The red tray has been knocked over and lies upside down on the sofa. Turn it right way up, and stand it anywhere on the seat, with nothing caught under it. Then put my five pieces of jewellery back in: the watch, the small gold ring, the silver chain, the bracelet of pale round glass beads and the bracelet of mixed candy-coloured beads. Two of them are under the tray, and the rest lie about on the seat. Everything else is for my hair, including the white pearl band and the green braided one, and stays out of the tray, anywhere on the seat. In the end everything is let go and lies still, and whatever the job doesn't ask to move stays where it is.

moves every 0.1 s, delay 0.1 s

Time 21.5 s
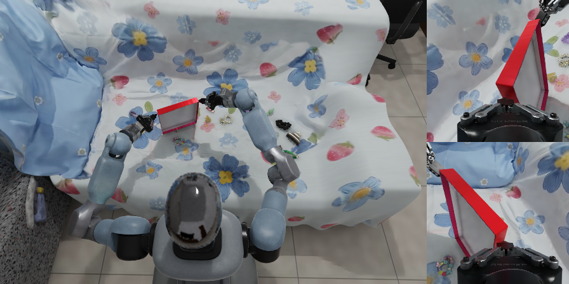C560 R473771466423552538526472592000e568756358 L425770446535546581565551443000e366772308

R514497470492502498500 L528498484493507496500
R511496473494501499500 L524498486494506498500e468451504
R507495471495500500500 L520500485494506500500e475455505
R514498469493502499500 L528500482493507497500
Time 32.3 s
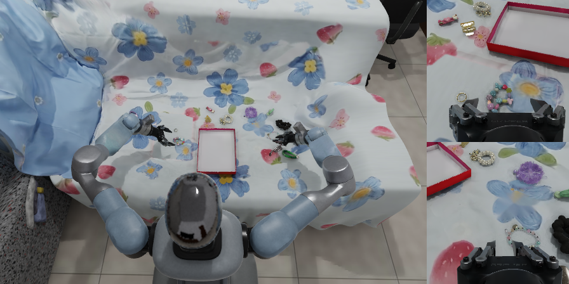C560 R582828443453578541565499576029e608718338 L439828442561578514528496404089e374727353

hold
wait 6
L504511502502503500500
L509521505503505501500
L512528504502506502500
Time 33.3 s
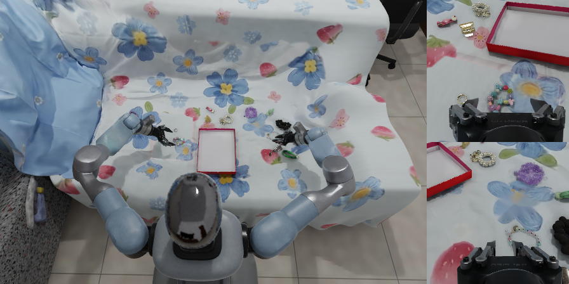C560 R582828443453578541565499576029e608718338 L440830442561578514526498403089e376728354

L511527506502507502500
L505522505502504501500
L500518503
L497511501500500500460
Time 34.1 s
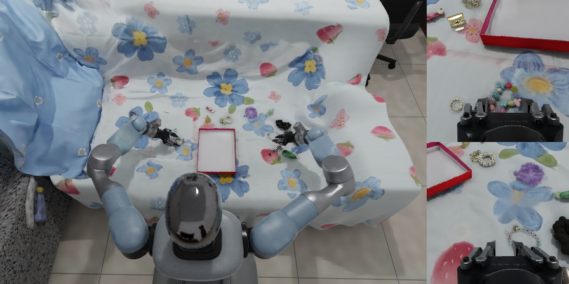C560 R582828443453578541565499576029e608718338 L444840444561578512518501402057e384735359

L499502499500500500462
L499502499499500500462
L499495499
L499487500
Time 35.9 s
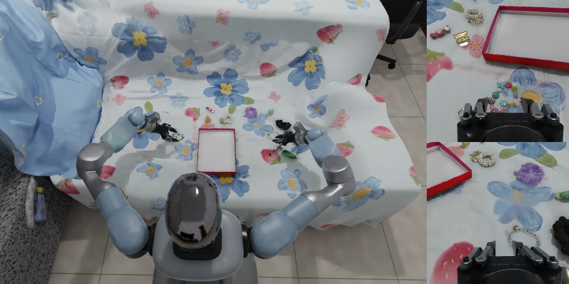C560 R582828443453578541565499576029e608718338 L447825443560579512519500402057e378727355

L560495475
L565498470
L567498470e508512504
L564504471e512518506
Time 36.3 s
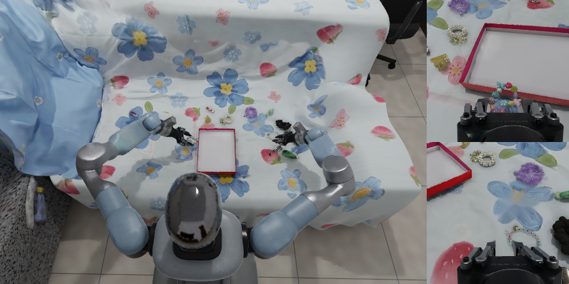C560 R582828443453578541565499576029e608718338 L469823435560579513520501402057e379727356

L562512471
L542519479
L524522487
L508521496
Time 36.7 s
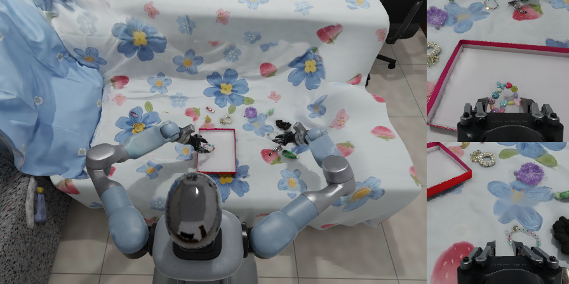C560 R582828443453578541565499576029e608718338 L490828426561579512518501402057e384733359

L504517497
L501512499
L501508499
L501505499500501500514
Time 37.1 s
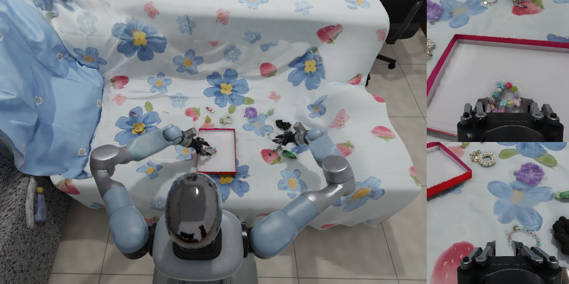C560 R582828443453578541565499576029e608718338 L492833425561579512518500402057e386736360

L500503500500501500514
L499502500500500501512
hold
L501501499
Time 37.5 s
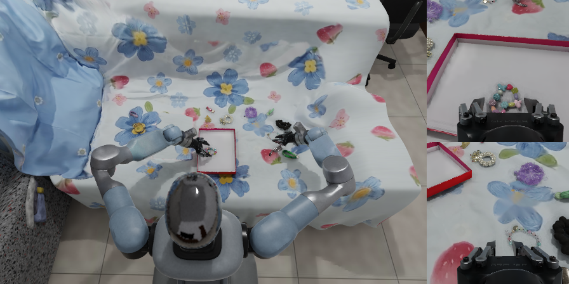C560 R582828443453578541565499576029e608718338 L492834426561579511518500402070e386736360

hold
hold
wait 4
L497488499
L494476499500499500500
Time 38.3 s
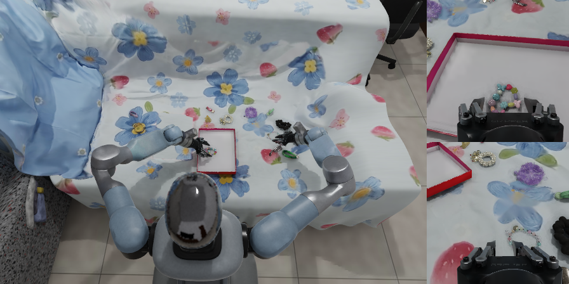C560 R582828443453578541565499576029e608718338 L492834425560579511518500402070e385735359

L477466510500491499495
L463464518500483499495
L448480527501481500489
L445494532501483500491
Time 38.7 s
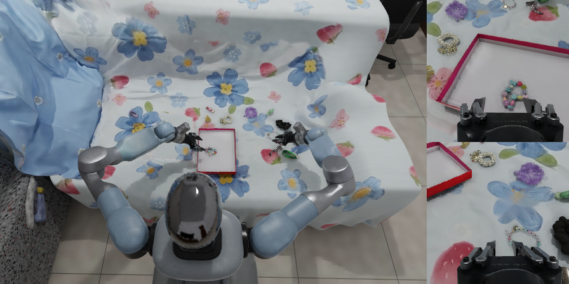C560 R582828443453578541565499576029e608718338 L480822431557579521534501406065e377731354

L440504535500482500486
L437505538500481500490
L436506537500481500486
L436507538500481501491
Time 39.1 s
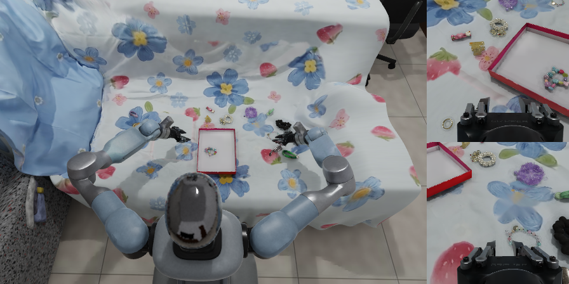C560 R582828443453578541565499576029e608718338 L457822445550579535556501417049e370731348

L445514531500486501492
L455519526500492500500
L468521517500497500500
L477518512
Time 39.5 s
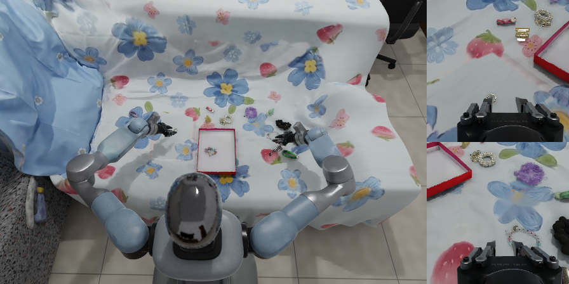C560 R582828443453578541565499576029e608718338 L437827457544579543569502427040e369733347

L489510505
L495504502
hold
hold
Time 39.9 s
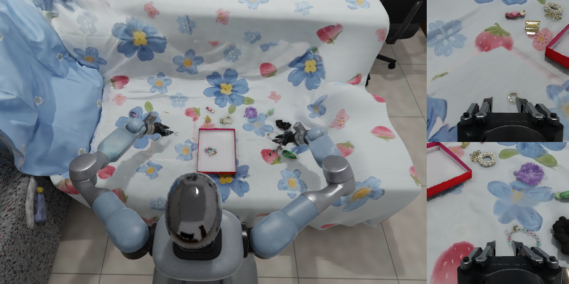C560 R582828443453578541565499576029e608718338 L433830459543579544569502428040e371734348

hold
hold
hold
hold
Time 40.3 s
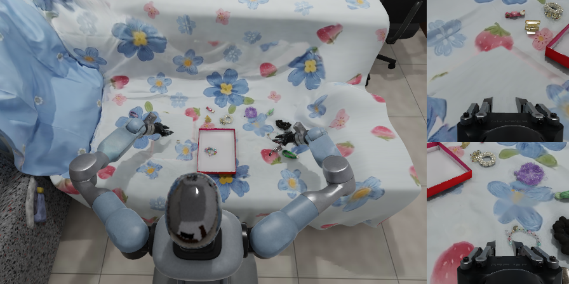C560 R582828443453578541565499576029e608718338 L433831459543579544569502428040e371734348

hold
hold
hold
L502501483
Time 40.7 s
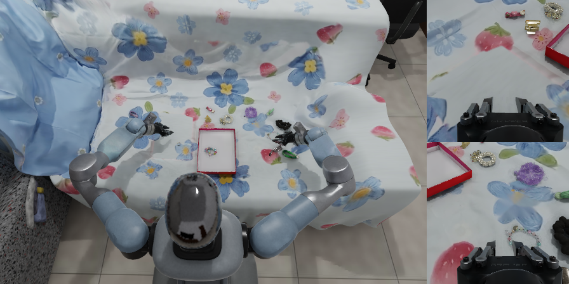C560 R582828443453578541565499576029e608718338 L433831459543579544569502428040e370734347

L505501467499500499500
L510502453
L513501451
L513501460
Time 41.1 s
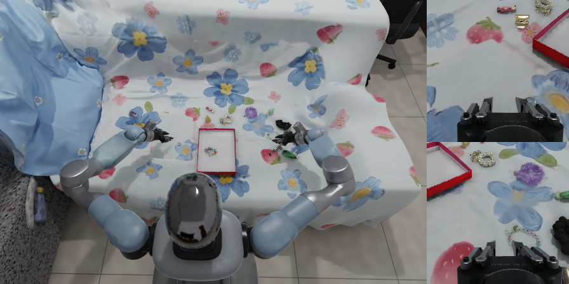C560 R582828443453578541565499576029e608718338 L434831446543579544570502428040e364733340

L510501470499502499500
L506499485
L501500495
hold
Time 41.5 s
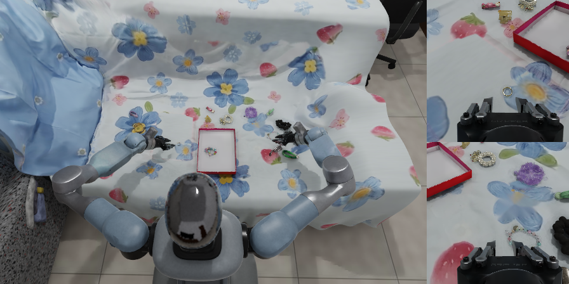C560 R582828443453578541565499576029e608718338 L437831437545579543569501427040e360733335

hold
L506507502
L513515505
L517519506499501500500
L515520507
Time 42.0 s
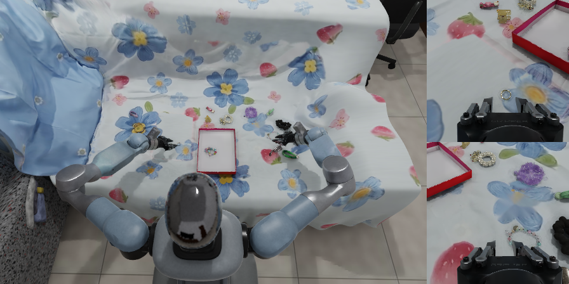C560 R582828443453578541565499576029e608718338 L440835438545579542568500427040e362735337

L508516506
L503514501
L498508500
L499504500
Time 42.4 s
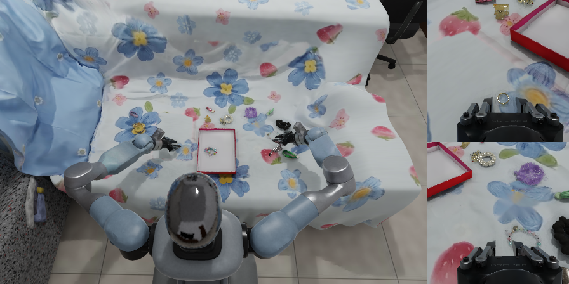C560 R582828443453578541565499576029e608718338 L444840440545579542568500427040e366738341

L499502500499500500474
L499502499499500500474
L498502500500500501482
L498502500500500501495
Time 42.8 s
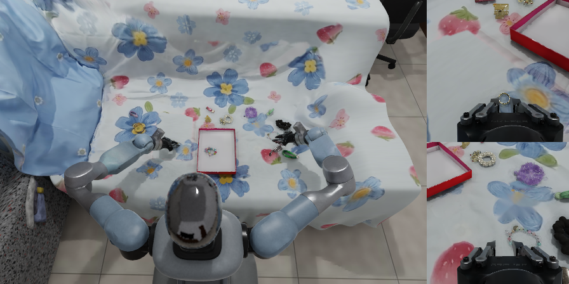C560 R582828443453578541565499576029e608718338 L444840440546579541568499427020e366738341

L499502499500500501495
L499501499500500501495
L499494499499500500505
L499486499
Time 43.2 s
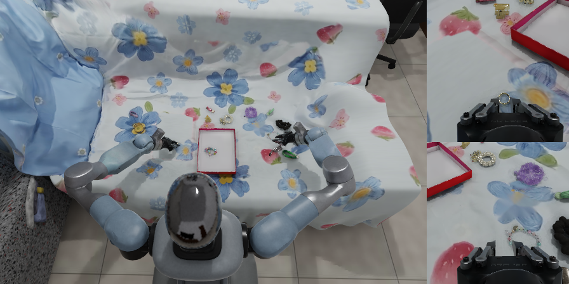C560 R582828443453578541565499576029e608718338 L444840440545579541568500427020e365737341

L501465501
L504446503
L505458505
L505482503
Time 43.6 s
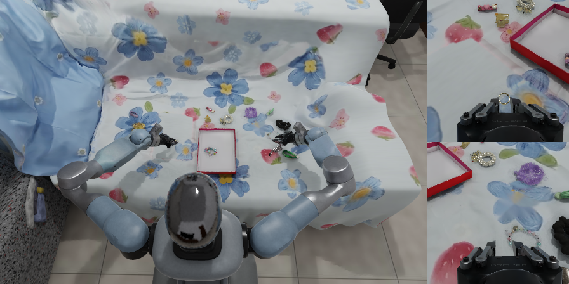C560 R582828443453578541565499576029e608718338 L443828440544580541568499427020e363733339

L503498499
L502498500
L501497500
L501497500
L501498501
L502498501
L501498501
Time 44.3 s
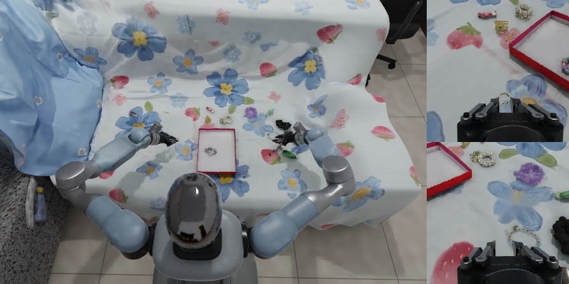C560 R582828443453578541565499576029e608718338 L443826440545580541568499427020e362732339

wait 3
L512494493
L523488485
L539489473
L547493467
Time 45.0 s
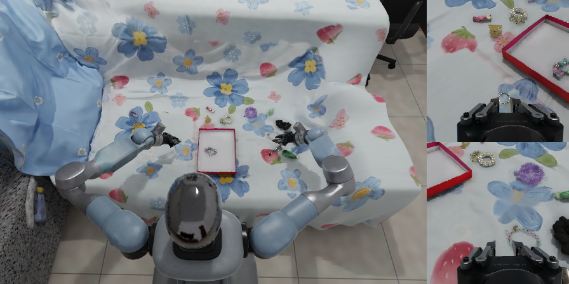C560 R582828443453578541565499576029e608718338 L448824437545579541568499427020e362732338

L554499461
L555501460e510501513
L554501461e513500516
L552500463
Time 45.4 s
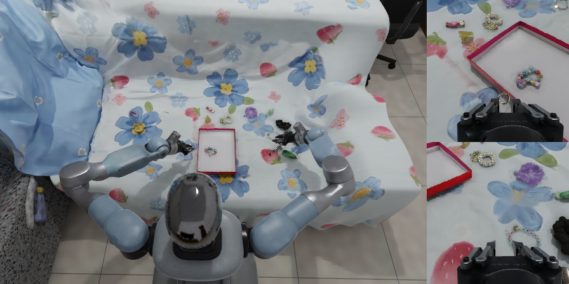C560 R582828443453578541565499576029e608718338 L469822423544579542569499428020e365734342

L550507464501502500500
L547516465
L531522474e519507516
L517523484e514501513
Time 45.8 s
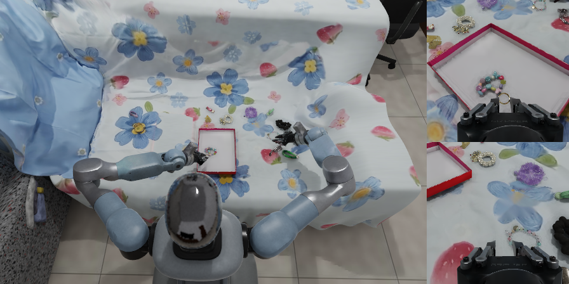C560 R582828443453578541565499576029e608718338 L488826410545579542568500427020e373739348

L504519496
L502515499
L500511499
L500508499e504494505
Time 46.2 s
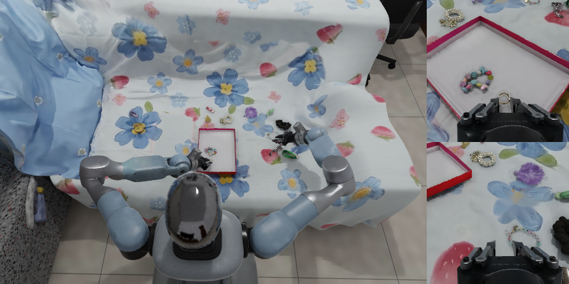C560 R582828443453578541565499576029e608718338 L492832408545579542568500426020e376740351

L500504500500500500514e503493505
L499501502500500501514
L498501501500500500511
hold
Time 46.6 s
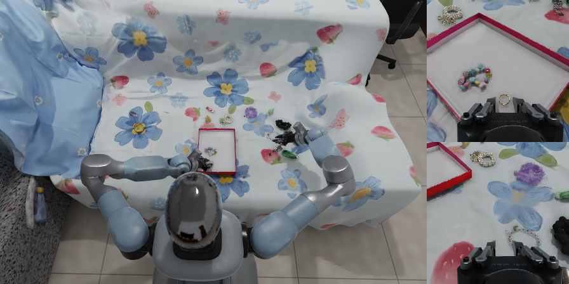C560 R582828443453578541565499576029e608718338 L492833407546579541568500426031e377739353

L498501501
L498501501
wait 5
L498489498
L496477496
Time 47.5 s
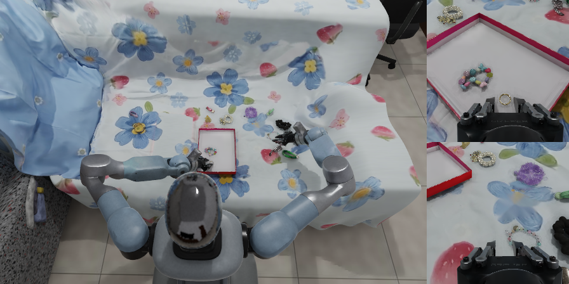C560 R582828443453578541565499576029e608718338 L491833407545579541568500427033e376738352

L483465502501497500500
L469461507501494501500
L453474519501492501511e474476478
L447488527502493500511e475480476
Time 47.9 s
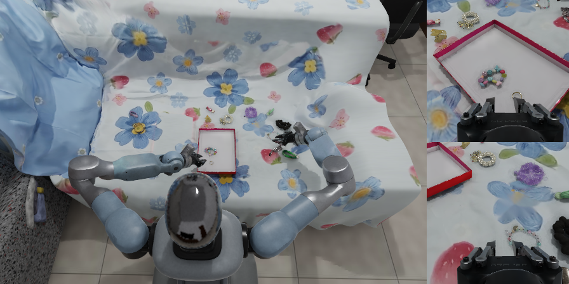C560 R582828443453578541565499576029e608718338 L481821409542579544572501431035e369731346

L438498531501492501515
L437499532501492501510
L438498532501492501513
L437498532500492501509
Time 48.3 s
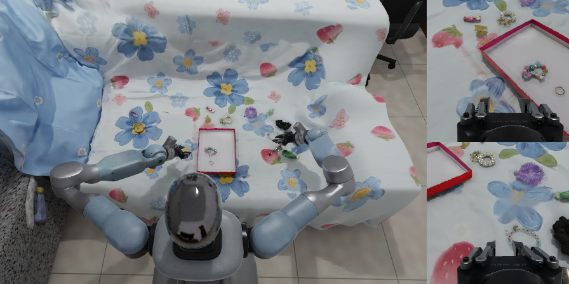C560 R582828443453578541565499576029e608718338 L457820421536579549579502439052e360725336

L437498533501492501513
L436498534501492502509
L437498532501492501513
L436497533501492501509
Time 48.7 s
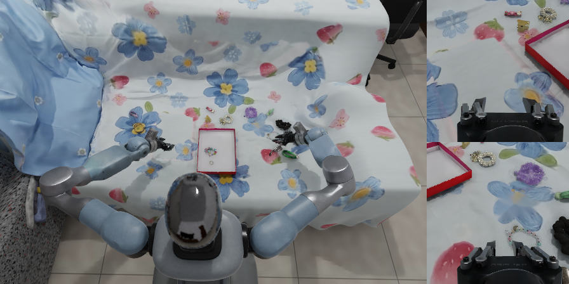C560 R582828443453578541565499576029e608718338 L432819433530579553585503447066e355723329

L435498533501491501513
L436498533501491502509
L436499533501492502513
L436501533501492501509
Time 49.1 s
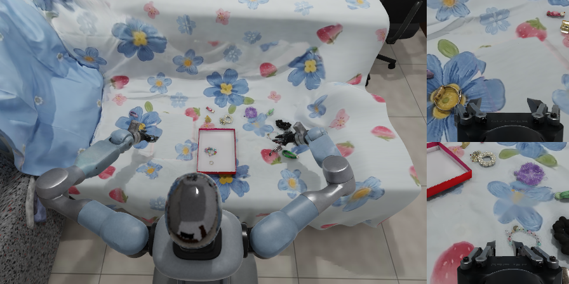C560 R582828443453578541565499576029e608718338 L406818446523579557590505457081e354722328

L445508528501494501507
L454516523500497501500
L470520514
L478516510
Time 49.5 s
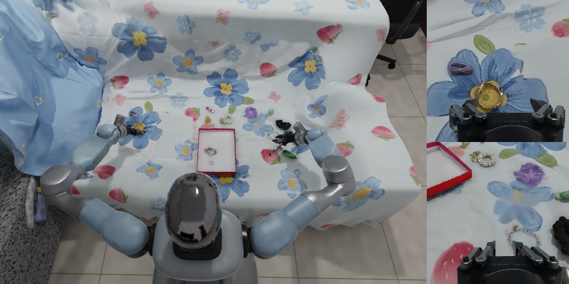C560 R582828443453578541565499576029e608718338 L386822456519579559592506462089e356723331

L491509504
L498504501
L502502501
L503501500
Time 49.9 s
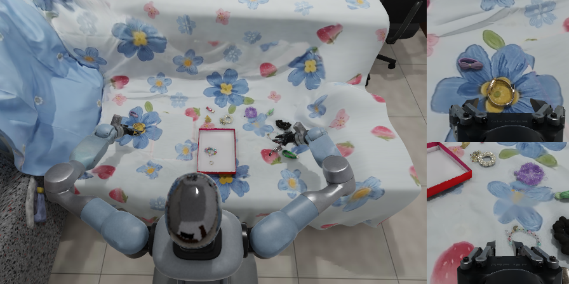C560 R582828443453578541565499576029e608718338 L382825458518579558593506463089e358724333

L503501500
L503501500
L502501500
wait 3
L501509508
L501517515501499500500
L500522517
L496522517
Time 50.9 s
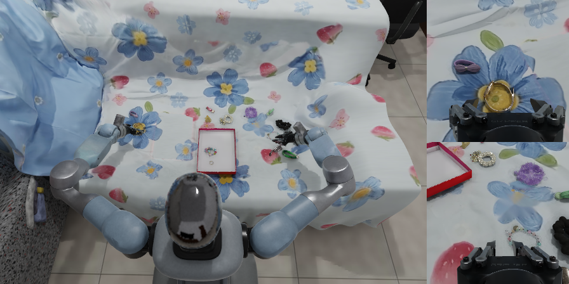C560 R582828443453578541565499576029e608718338 L383829462518579559593506463089e360727337

L496518512
L495515507
L495509502500499500460
L497503501500500500460
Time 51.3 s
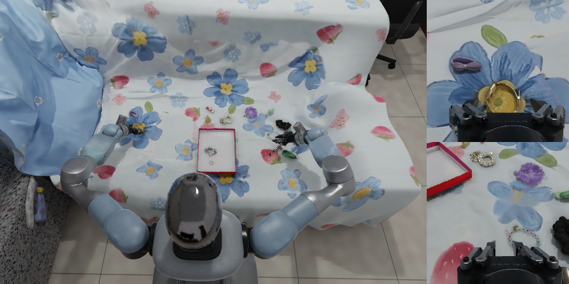C560 R582828443453578541565499576029e608718338 L383836466518579559593507463084e365731342

L497500500500500500460
L497499500500500500470
L498500500500500500470
L498500500500499500470
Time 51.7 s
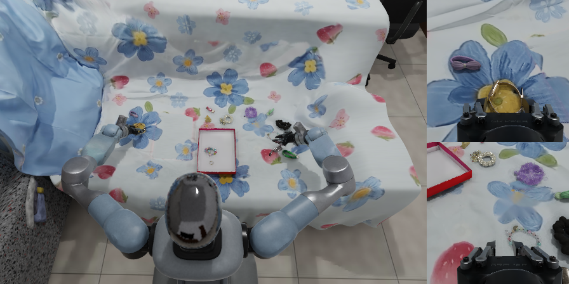C560 R582828443453578541565499576029e608718338 L383837466518578559593506463061e365731342

L498492500
L500485500
L500464502
L500448501
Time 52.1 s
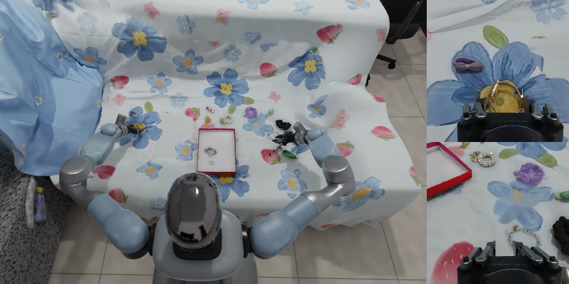C560 R582828443453578541565499576029e608718338 L382833465518579559593506464061e364729341

L501461503
L503485503
L503501499
hold
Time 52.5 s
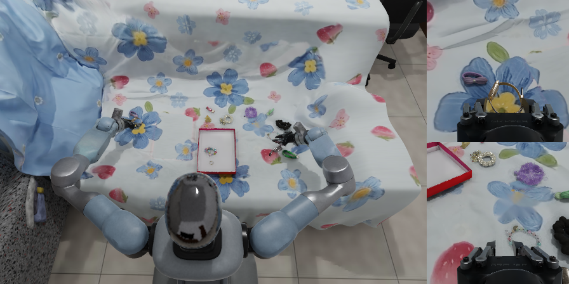C560 R582828443453578541565499576029e608718338 L382821466518578560593506464061e361724338

hold
L518501496500503500490
L534502493500505500490
L556502489499507499490
L567500487499509498490
